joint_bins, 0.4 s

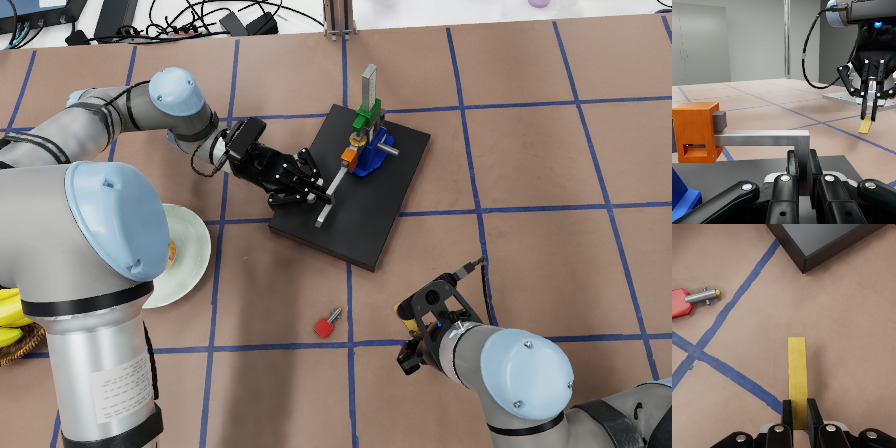R joints 105 -93 151 -170 -83 -16, 318 -115 55, 31 21 -93, 55 -84 0, 14. L joints -88 -148 -67 -144 32 179, 555 29 82, -49 -87 0, -87 49 -1, 10. Camera 171 -20 808, 41 4 -91, -2 -100 -5

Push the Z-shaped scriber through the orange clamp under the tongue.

128 128 128 128 128 128 0 128 127 131 127 128 128 0
